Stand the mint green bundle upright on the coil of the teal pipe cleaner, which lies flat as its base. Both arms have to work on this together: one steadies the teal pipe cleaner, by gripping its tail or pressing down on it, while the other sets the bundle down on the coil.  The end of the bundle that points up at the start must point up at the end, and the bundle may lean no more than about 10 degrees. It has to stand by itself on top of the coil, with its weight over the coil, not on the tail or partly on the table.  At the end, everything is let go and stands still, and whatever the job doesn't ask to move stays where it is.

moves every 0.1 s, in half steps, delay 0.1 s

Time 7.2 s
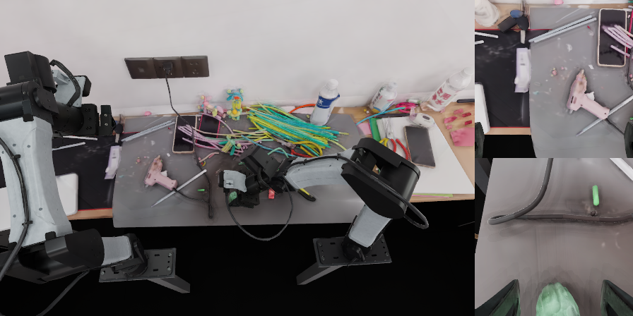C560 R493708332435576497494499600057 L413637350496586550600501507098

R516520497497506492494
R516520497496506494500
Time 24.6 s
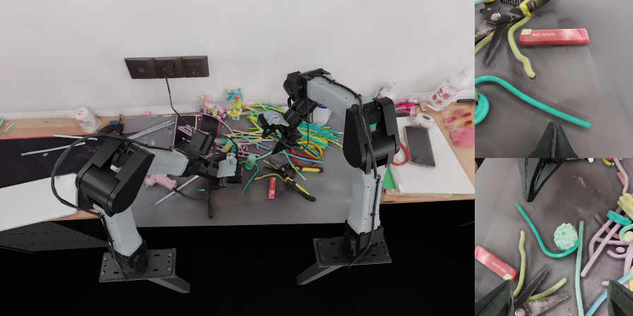C560 R524689368443576468458507591068 L502708347580560495489507401000

R499464510512500503500 L524394528528516472500
R500474506508500503500 L520394530528516472500
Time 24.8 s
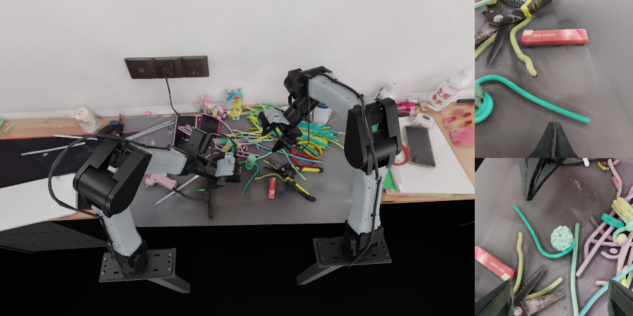C560 R524686369442576471458503591068 L501707347580560495488508401000

R502490502 L522396530528516472500
L524396530530516472500
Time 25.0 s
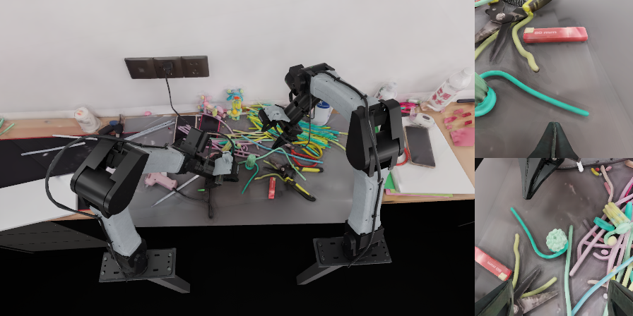C560 R524684370442576473458501591068 L499706348580560495488507401000

L524396528530516472500
L524396528528516472500
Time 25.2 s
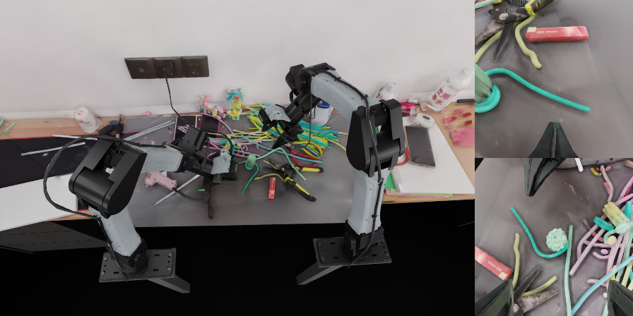C560 R524683370442576473458501591068 L498705348580560495488507401000

L526398528528516472500
L530402527530514472500
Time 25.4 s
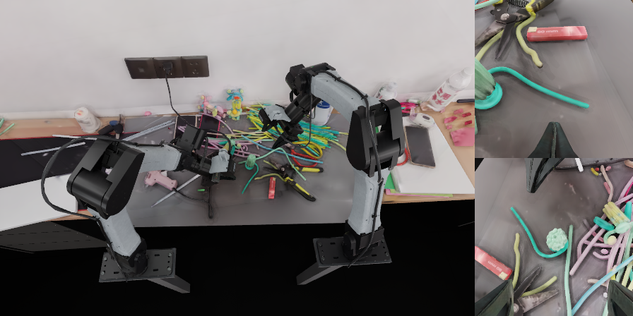C560 R524683370442576473458501591068 L497705349580559494488507401000

L534404525530514474500
L534408523528514474500
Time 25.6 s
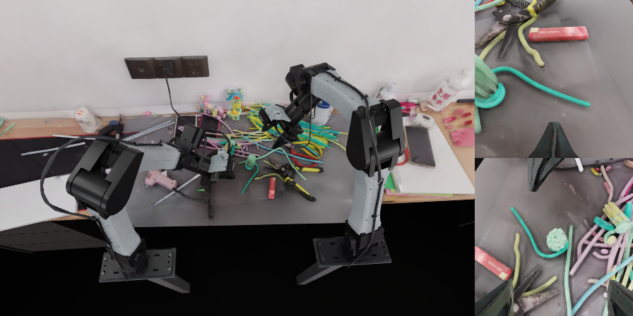C560 R524683370442576473458501591068 L497704349580559495488508401000

L534410523528514474500
L534410523526514474500
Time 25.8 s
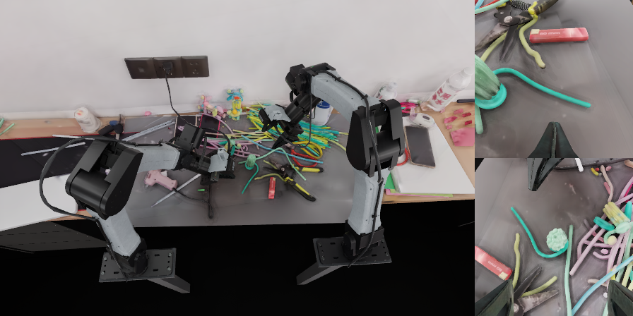C560 R524683370442576473458501591068 L497703349581559495487509401000

L531422519524512478500
L521450508513510485500
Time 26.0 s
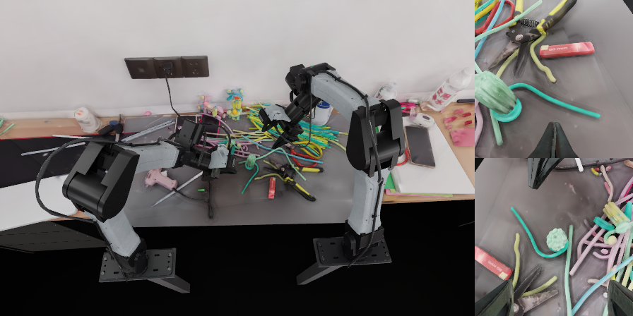C560 R524683370442576473458501591068 L499697352584554497486517402000

L510480497505506492500
L506496495
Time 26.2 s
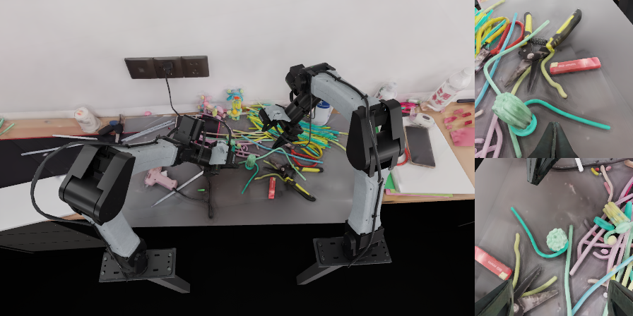C560 R524683370442576473458501591068 L501693353586551497484521404000

L502500496
hold
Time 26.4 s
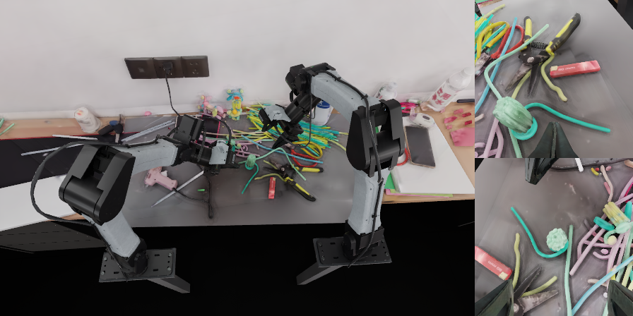C560 R524683370442576473458501591068 L501692353587550497484522404000

hold
hold
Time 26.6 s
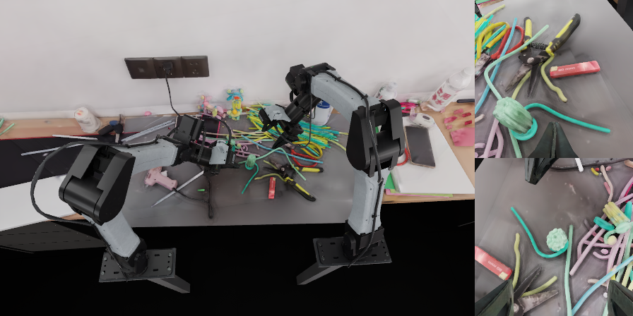C560 R524683370442576473458501591068 L501692353587550497484522404000

hold
hold
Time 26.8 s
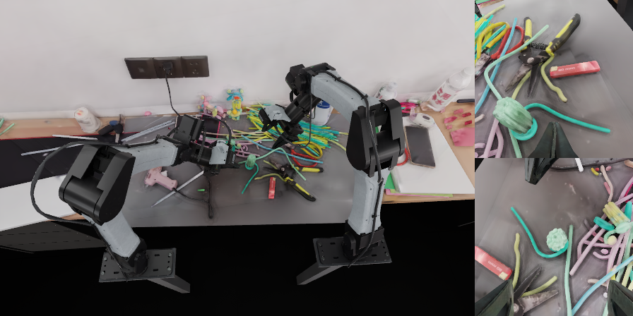C560 R524683370442576473458501591068 L501692353587550497484522404000

hold
hold
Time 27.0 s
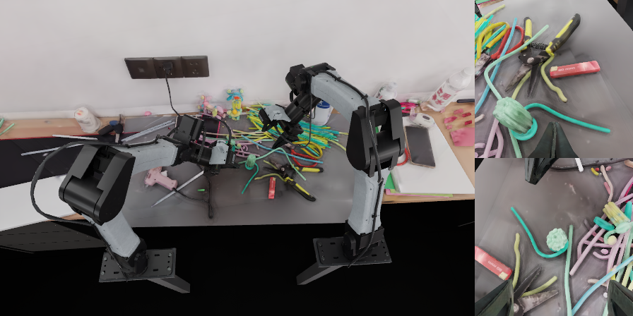C560 R524683370442576473458501591068 L501692353587550497484522404000

hold
hold
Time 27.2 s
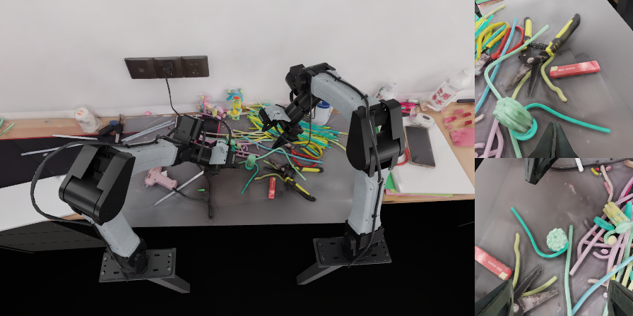C560 R524683370442576473458501591068 L501692353587550497484522404000

hold
hold
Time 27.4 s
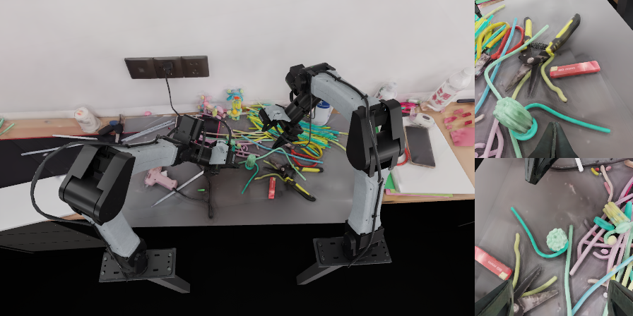C560 R524683370442576473458501591068 L501692353587550497484522404000

hold
hold
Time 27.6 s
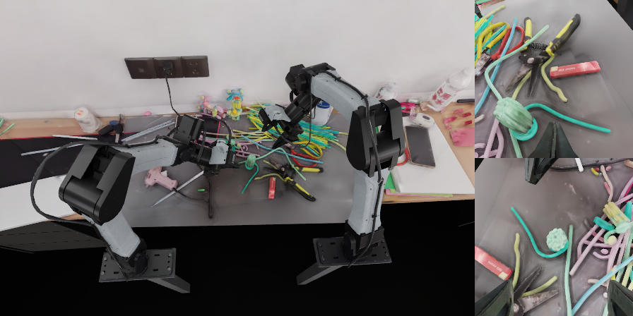C560 R524683370442576473458501591068 L501692353587550497484522404000

done
